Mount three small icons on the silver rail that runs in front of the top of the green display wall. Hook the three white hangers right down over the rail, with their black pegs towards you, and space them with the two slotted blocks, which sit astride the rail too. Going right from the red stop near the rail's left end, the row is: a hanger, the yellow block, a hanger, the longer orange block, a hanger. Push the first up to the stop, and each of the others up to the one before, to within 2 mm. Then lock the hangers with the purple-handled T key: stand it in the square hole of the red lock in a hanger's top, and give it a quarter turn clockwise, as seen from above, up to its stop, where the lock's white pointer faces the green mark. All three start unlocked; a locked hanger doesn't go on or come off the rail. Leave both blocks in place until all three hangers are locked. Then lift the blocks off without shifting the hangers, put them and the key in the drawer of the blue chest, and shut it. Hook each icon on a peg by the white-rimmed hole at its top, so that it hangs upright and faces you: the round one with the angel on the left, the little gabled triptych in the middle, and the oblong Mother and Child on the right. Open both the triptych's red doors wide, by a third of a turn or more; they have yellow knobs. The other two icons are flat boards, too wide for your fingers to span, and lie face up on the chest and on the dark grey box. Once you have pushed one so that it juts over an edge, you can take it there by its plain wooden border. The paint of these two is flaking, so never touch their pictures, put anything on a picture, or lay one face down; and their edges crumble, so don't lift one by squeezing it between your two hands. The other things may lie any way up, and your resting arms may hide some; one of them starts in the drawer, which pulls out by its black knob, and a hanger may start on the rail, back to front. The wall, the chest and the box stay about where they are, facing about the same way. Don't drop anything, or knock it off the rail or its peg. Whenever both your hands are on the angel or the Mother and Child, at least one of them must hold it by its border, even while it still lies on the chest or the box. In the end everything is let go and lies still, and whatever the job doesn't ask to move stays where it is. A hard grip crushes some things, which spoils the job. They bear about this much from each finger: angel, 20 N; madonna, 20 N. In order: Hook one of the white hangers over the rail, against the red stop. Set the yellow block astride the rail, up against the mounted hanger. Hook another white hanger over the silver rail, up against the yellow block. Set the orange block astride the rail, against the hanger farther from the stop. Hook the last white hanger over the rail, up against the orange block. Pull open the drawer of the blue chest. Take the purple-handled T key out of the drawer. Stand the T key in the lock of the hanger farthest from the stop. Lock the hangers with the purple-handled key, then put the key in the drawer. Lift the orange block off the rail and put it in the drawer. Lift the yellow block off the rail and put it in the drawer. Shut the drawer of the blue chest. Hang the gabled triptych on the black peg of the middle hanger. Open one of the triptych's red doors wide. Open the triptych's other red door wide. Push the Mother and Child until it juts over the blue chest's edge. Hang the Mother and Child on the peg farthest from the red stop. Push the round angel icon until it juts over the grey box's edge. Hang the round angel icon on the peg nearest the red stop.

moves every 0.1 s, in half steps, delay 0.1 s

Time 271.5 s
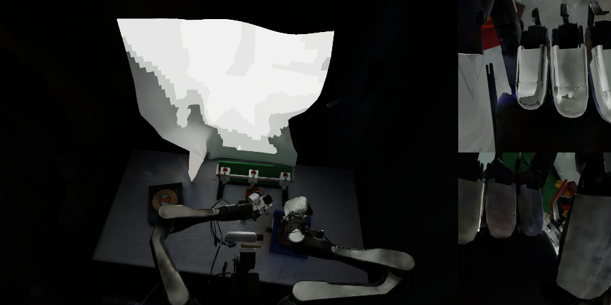C556 R567778354486599502493501400022 L530790390511512599487599489000

L495502480
L498502486
L492504488
L489502488
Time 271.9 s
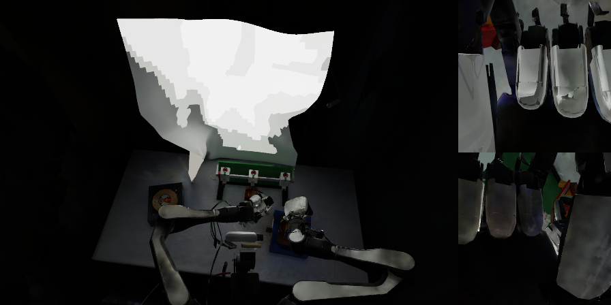C556 R567778354486599502493501400022 L531790388512512599487599490000

L489502486
L490504484
L493502490
L494502494
